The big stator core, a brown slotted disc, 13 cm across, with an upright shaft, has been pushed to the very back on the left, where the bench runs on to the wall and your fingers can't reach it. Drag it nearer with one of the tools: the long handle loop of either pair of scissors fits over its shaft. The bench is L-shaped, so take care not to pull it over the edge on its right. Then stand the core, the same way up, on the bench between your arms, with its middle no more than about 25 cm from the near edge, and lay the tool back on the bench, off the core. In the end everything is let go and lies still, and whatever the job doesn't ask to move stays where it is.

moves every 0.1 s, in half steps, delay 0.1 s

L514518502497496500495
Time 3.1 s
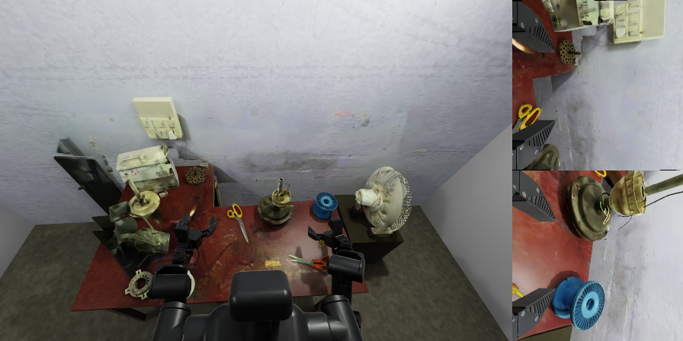C549 R588760387476559577595500530108e588751265 L444725381510525596599499490108e439756254

L528534505492492500495
L547548505487492499490
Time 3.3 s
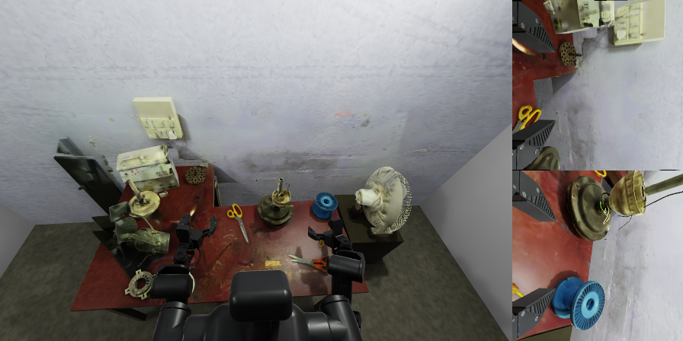C549 R588760387476559577595500530108e588751265 L445727381507527596600500493107e441757253

L551546507489490500492e508500500
L554550507489490500488e506500500
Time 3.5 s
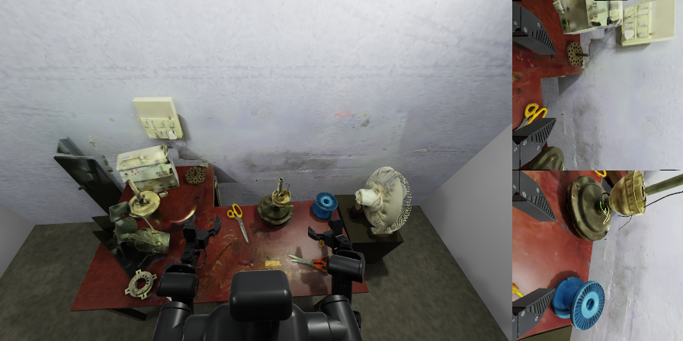C549 R588760387476559577595500530108e588751265 L450732382503531595600499497101e443757254

L548552507489492500492
L553552505489492498489
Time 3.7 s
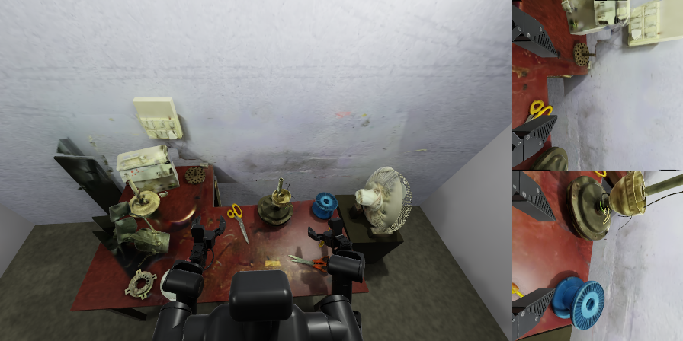C549 R588760387476559577595500530108e588751265 L454737383498535594600500502095e444757254

L551550507489490498492
L554548507489490498489e519500512
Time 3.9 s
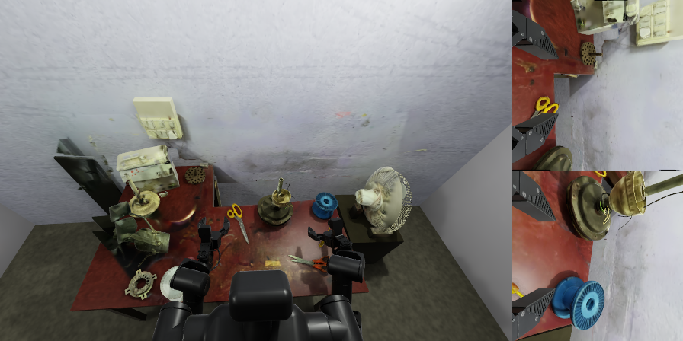C549 R588760387476559577595500530108e588751265 L458743383495539592600500506089e448757254

L551548507489490498492e512500514
L546550507489490500489
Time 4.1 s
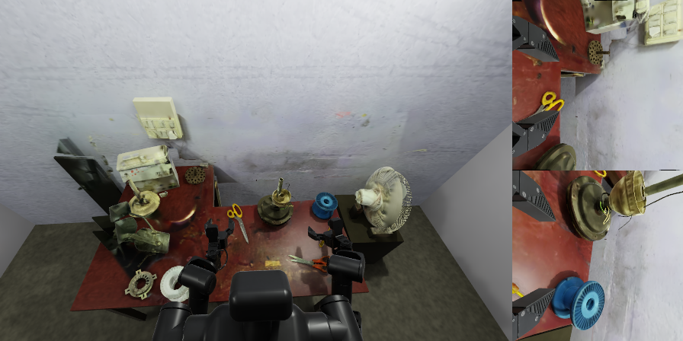C549 R588760387476559577595500530108e588751265 L464749384490543590599499512082e451757255

L551550507489492498492
L551550507489492498488
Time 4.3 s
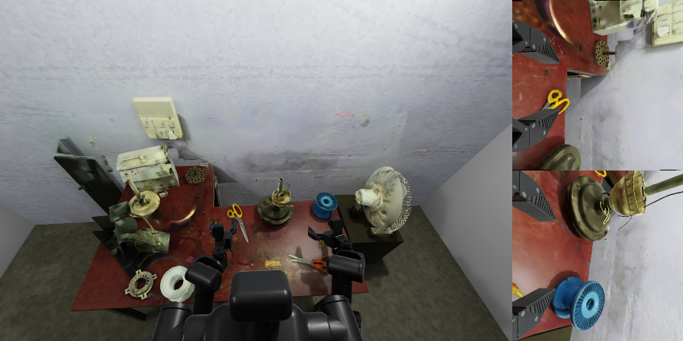C549 R588760387476559577595500530108e588751265 L468753384488546588599499514077e453757256

L547550508487490499492
L550550508489490498488
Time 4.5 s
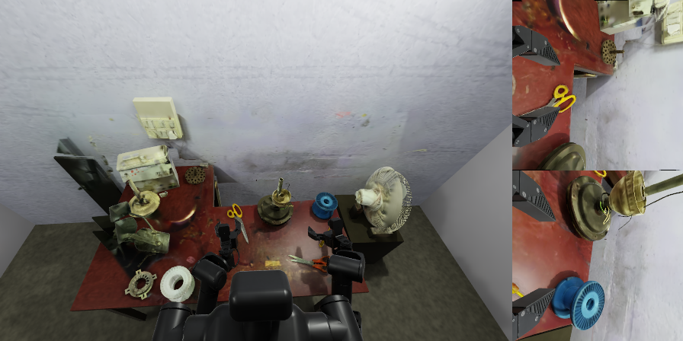C549 R588760387476559577595500530108e588751265 L474759385484551584598500519069e454757259

L547548508490490499492
L548552507489490498489
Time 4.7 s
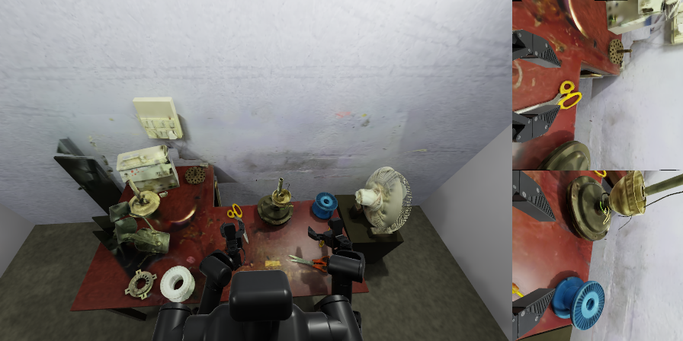C549 R588760387476559577595500530108e588751265 L477763386481553582597499523065e454757261

L547548508489490498492e497498538
L530530506493494499495
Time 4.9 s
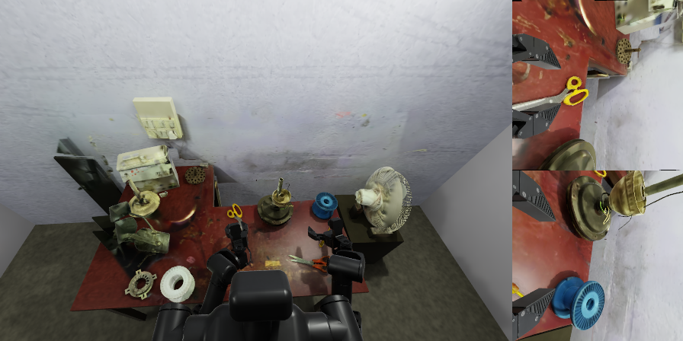C549 R588760387476559577595500530108e588751265 L483769386478558578596499528058e455757265

L523524505496496499492
L524528503494494497493e498498523
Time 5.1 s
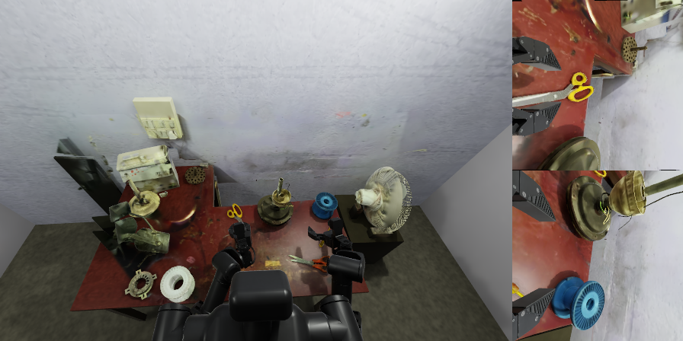C549 R588760387476559577595500530108e588751265 L484771387476559577595499530055e455757267

L528528502493494499495e497496527
L517518505
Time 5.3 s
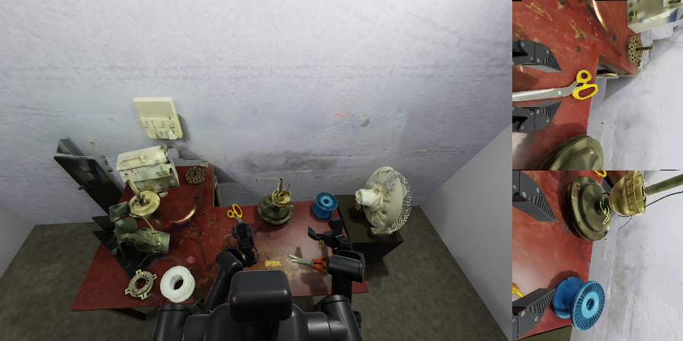C549 R588760387476559577595500530108e588751265 L487774387476561575595499531051e455756269

L516516504497498500494
L514514502496496499495
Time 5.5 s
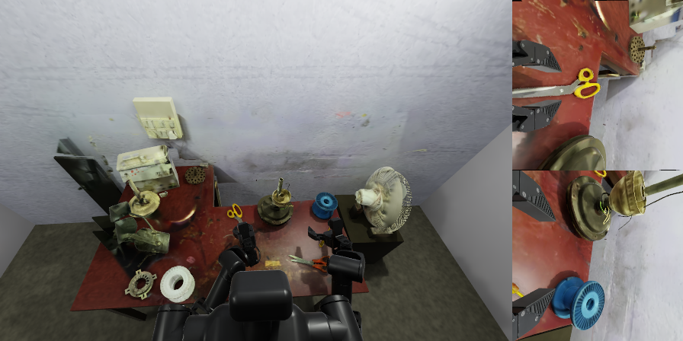C549 R588760387476559577595500530108e588751265 L488776387475562574595500532049e455756270

L513512501e483496525
L511510502e477496525
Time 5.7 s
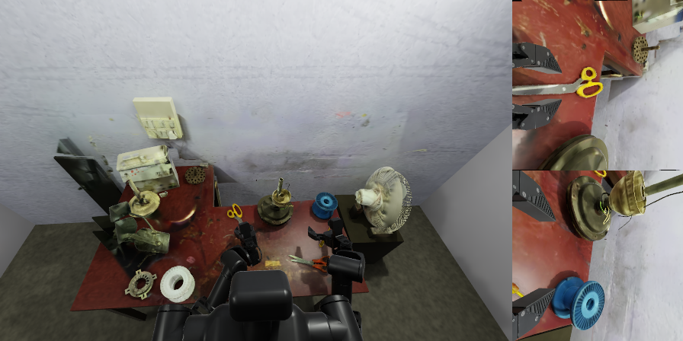C549 R588760387476559577595500530108e588751265 L490777387474564573594499534046e454756272

L507510504499498501500
L511510502
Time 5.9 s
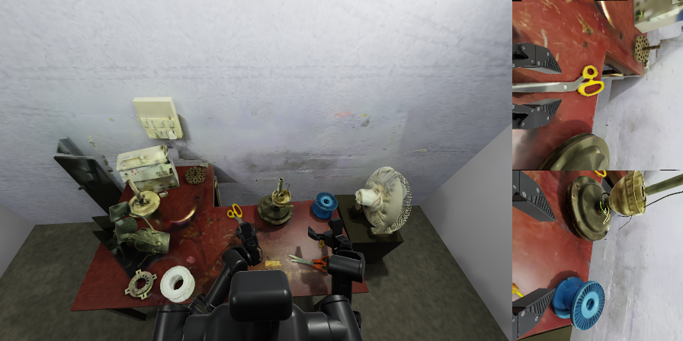C549 R588760387476559577595500530108e588751265 L491778388474563573594500534046e453756274

L510508501499498499500e491496519
L504504501e485496516
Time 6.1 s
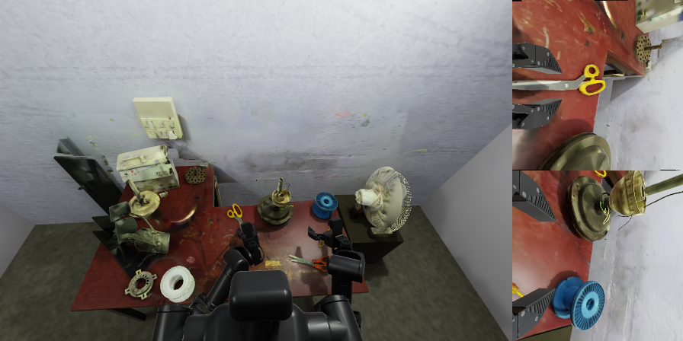C549 R588760387476559577595500530108e588751265 L492780387474565572593499536046e453755275

hold
hold
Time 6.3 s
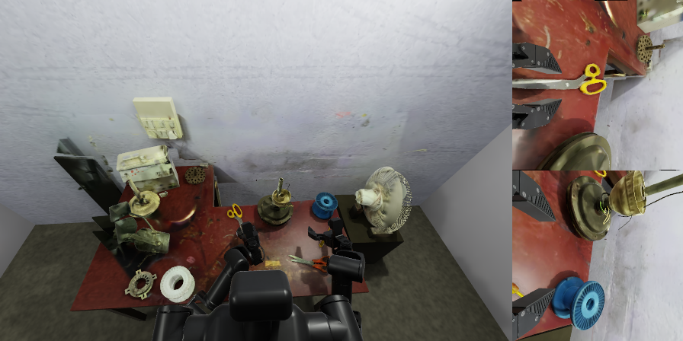C549 R588760387476559577595500530108e588751265 L492779388473564572593499536046e452755276

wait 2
L499508499
L497512500
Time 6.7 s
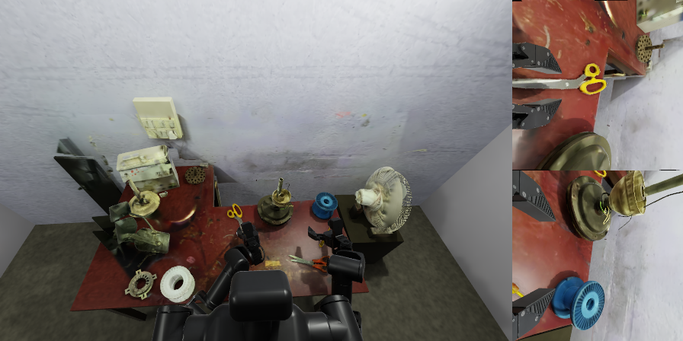C549 R588760387476559577595500530108e588751265 L492780388473564572593499536046e452755276

L497512500
L499512501500500500493e478496512
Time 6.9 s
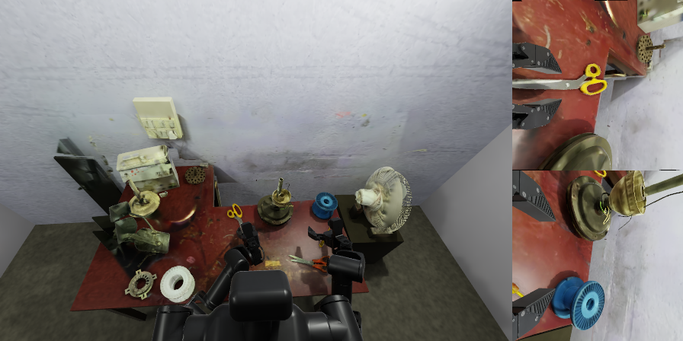C549 R588760387476559577595500530108e588751265 L492781388473564572593499536046e451755277

L499514501500502500493e474496514
L497508503500502503495
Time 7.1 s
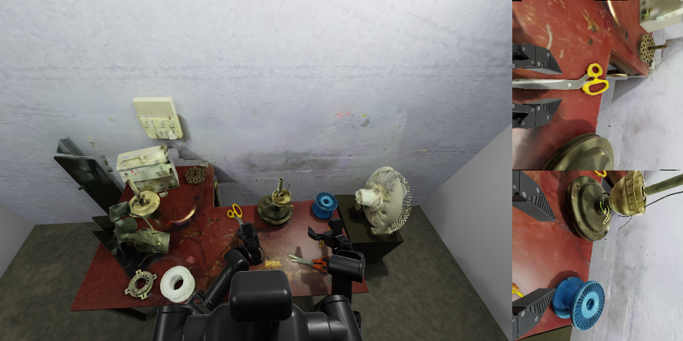C549 R588760387476559577595500530108e588751265 L491782388473564572593499535041e449755277

L500510500
L499512501
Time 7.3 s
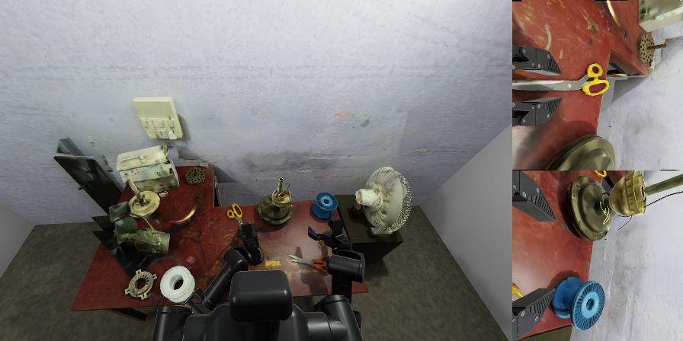C549 R588760387476559577595500530108e588751265 L491783388473564572594500535039e448755278

L499510501e483496509
L500512500e482496511
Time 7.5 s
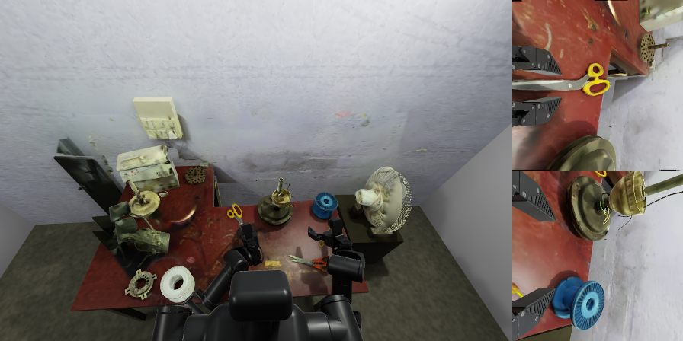C549 R588760387476559577595500530108e588751265 L491784388473564572594500535039e448755278

L499510501
L501514499
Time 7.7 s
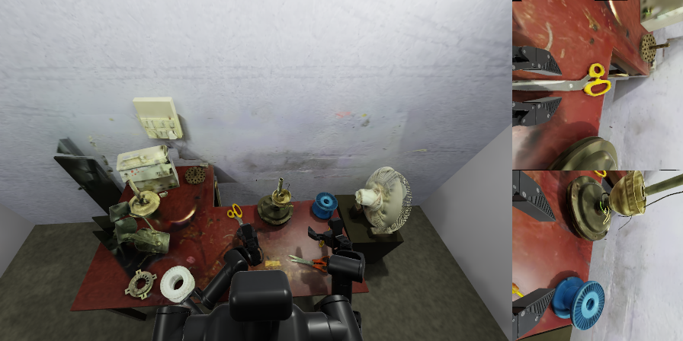C549 R588760387476559577595500530108e588751265 L491785388473564572594500535039e446754279

L500514500
L501516499
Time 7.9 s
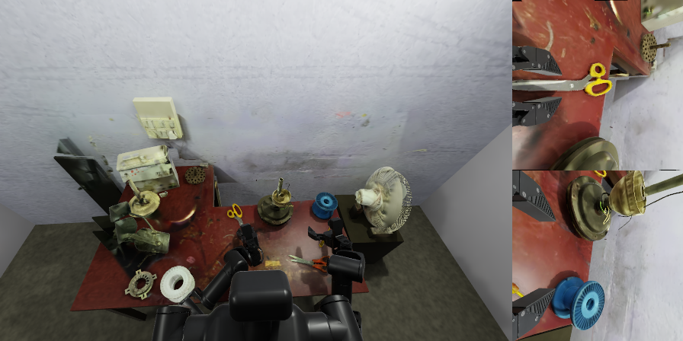C549 R588760387476559577595500530108e588751265 L491786389473564572594500535039e446754279

L500518497
L500500500500500500500
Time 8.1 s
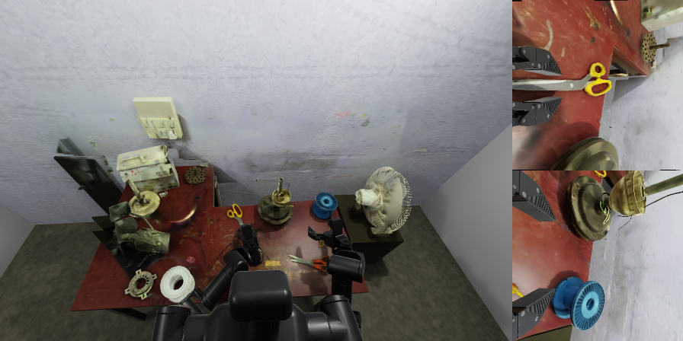C549 R588760387476559577595500530108e588751265 L491786389473563573593499536039e446754279

L500500500
hold
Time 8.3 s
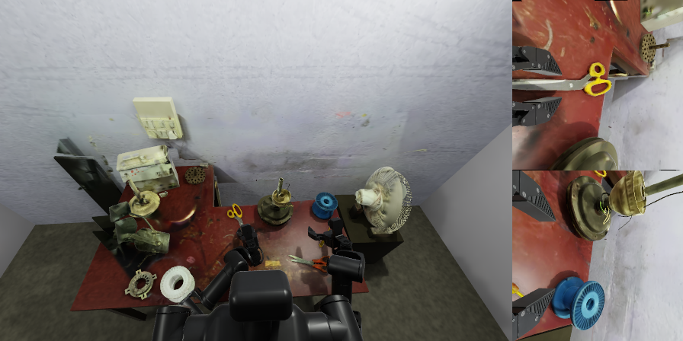C549 R588760387476559577595500530108e588751265 L491786389473563573593499535039e446754279

hold
L500500500500500500473
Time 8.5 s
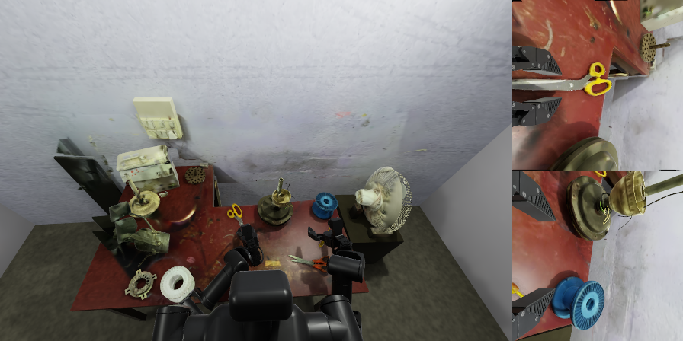C549 R588760387476559577595500530108e588751265 L491786389473563573594499535039e446754279

L500500500500500500473
L500500500500500500468
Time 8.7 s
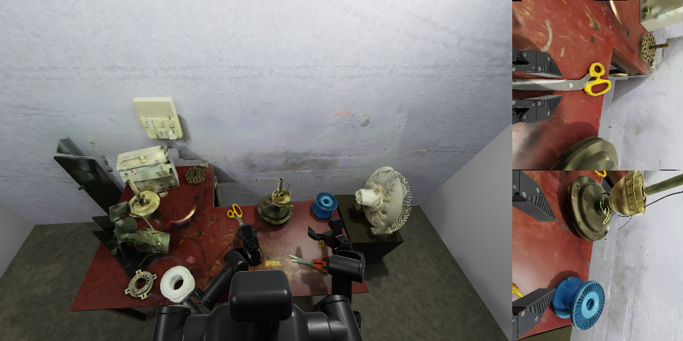C549 R588760387476559577595500530108e588751265 L491786389473563573593499536021e446754279

L501502499500500500480
L501502499500500500480
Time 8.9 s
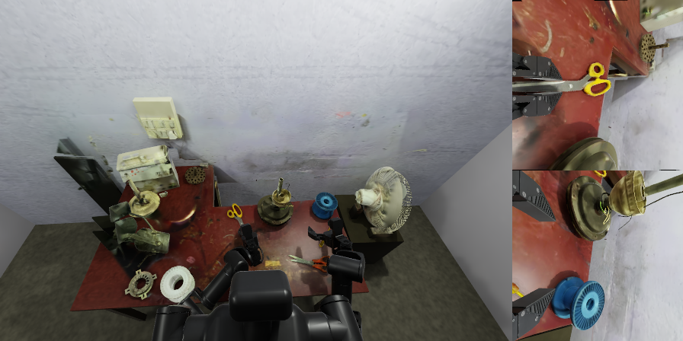C549 R588760387476559577595500530108e588751265 L491786389473563573593499536021e446754279

L501502499500500500481
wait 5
L489482503
L478464509
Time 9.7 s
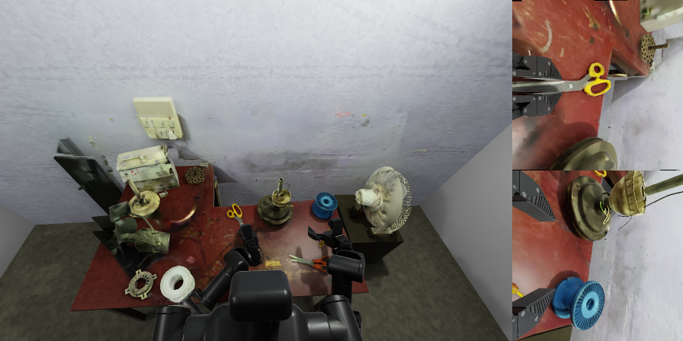C549 R588760387476559577595500530108e588751265 L491786389473563573594500535021e446754279

L444442525
L419426540504500501490
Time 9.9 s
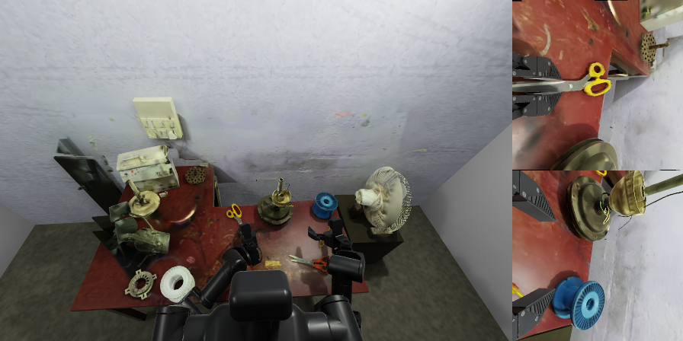C549 R588760387476559577595500530108e588751265 L487782390474565572594500534021e443754280

L404418545
L405416543503500503490
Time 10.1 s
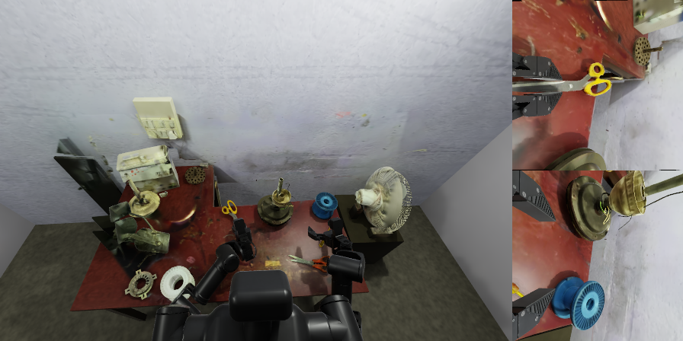C549 R588760387476559577595500530108e588751265 L480778392474565572594501534021e439753282

L405416543
L403414546
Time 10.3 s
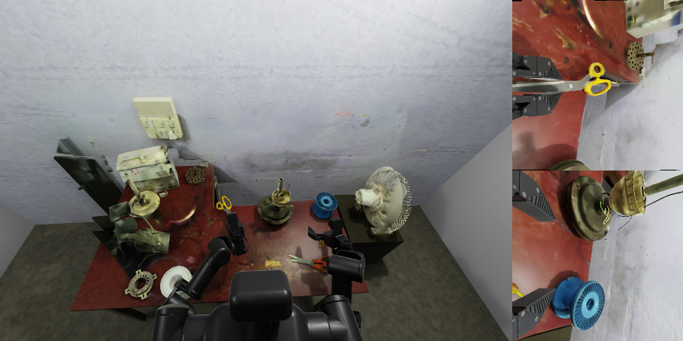C549 R588760387476559577595500530108e588751265 L470769397474565571595502532021e433750286

L411422540506498503490
L419428537
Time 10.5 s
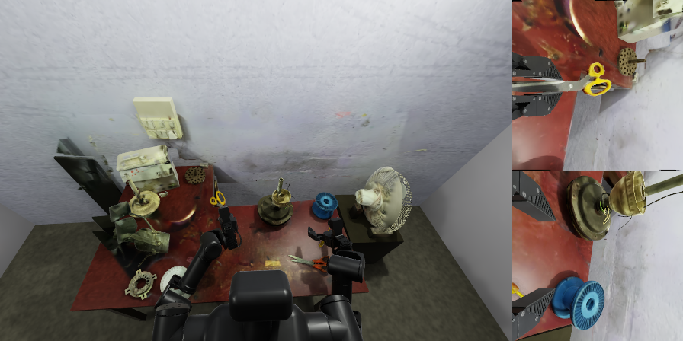C549 R588760387476559577595500530108e588751265 L463764400474565572595502532021e429748288

L432442535503500503490e483482525
L436450536e490482526
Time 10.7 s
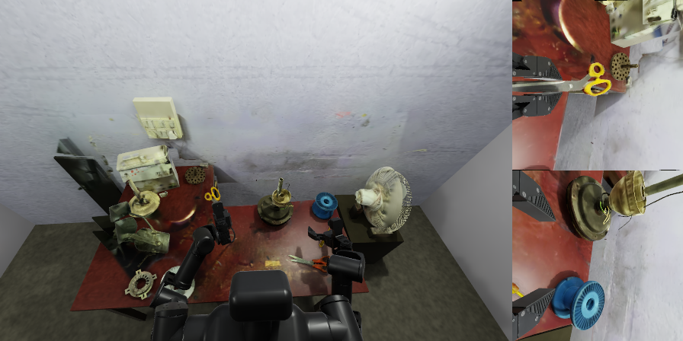C549 R588760387476559577595500530108e588751265 L454758404473564572595504532021e426745291

L445460539501500501490
L444464543503502503490
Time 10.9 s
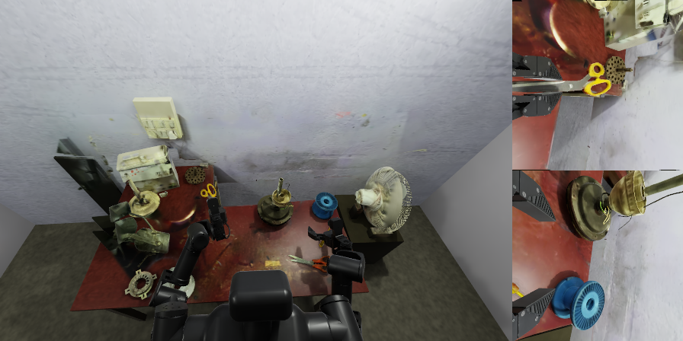C549 R588760387476559577595500530108e588751265 L450755407474565572595504531021e424743294

L445470547502502504490
L447476549
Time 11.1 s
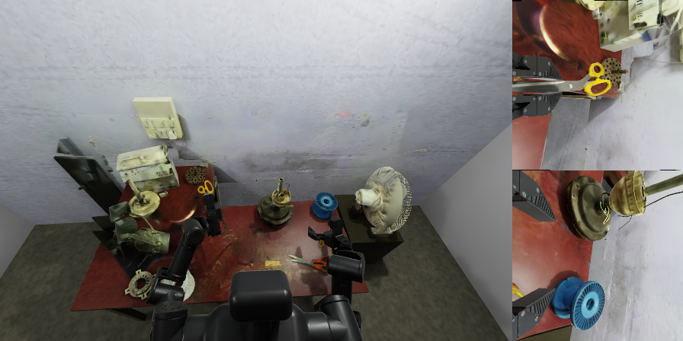C549 R588760387476559577595500530108e588751265 L446754410474564572595505530021e422741296

L451480553502502504490e491474530
L450484554502502504490e491472530
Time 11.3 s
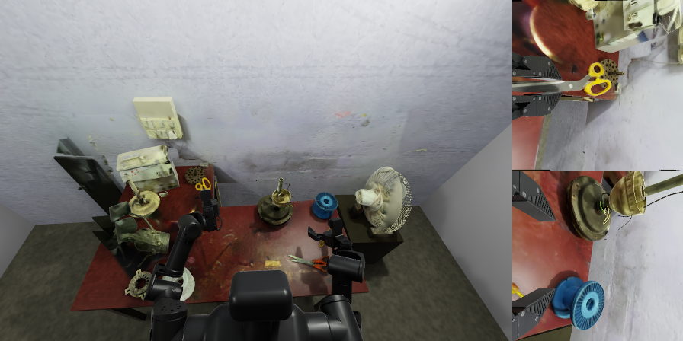C549 R588760387476559577595500530108e588751265 L441753415474564572596506528021e420738299

L452488554502502504490
L452488554500502506490
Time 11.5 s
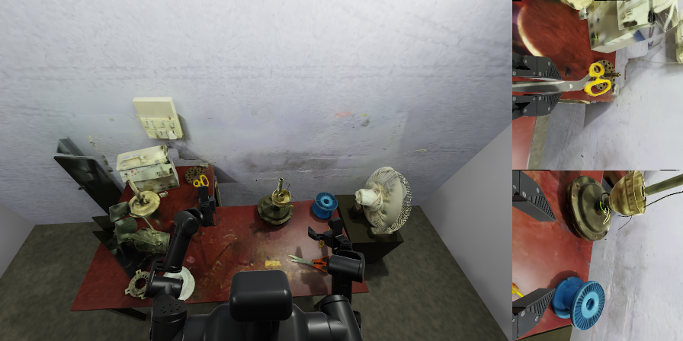C549 R588760387476559577595500530108e588751265 L437753420475564572596507527021e420736302

L455490554500502506490
L457488555502502504490
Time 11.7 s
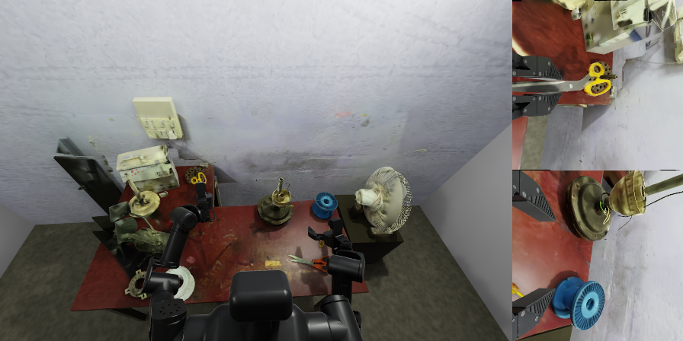C549 R588760387476559577595500530108e588751265 L433754425475565572596509526021e418732305

L455488554502502504490
L457488553500502506490
